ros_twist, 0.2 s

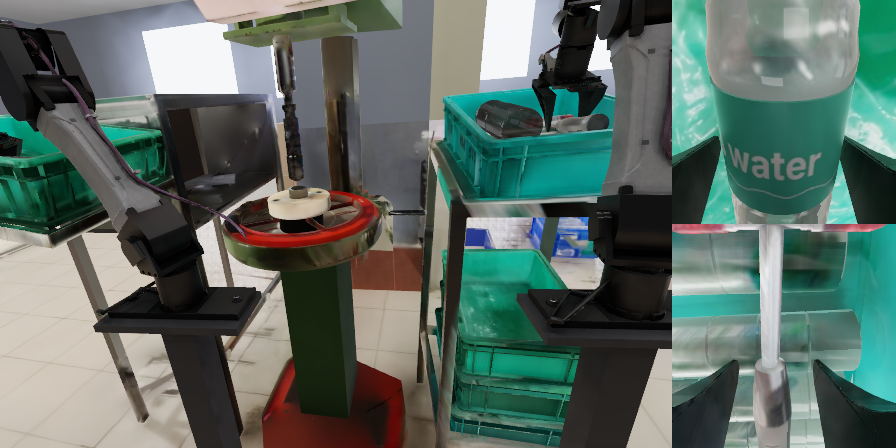R 370 -380 206, 29 -4 -96, -11 -99 1, 56. L 148 778 188, -2 45 -89, 94 32 14, 87. Camera -404 -5 277, 93 15 -34, 13 -99 -7

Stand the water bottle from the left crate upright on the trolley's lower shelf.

right_twist: {linear: {x: 0.000, y: 0.000, z: 0.000}, angular: {x: 0.01, y: 0.01, z: 0.00}}
right_gripper: {position: 0.052}
left_twist: {linear: {x: -0.001, y: -0.001, z: 0.001}, angular: {x: 0.01, y: 0.01, z: 0.01}}
left_gripper: {position: 0.083}
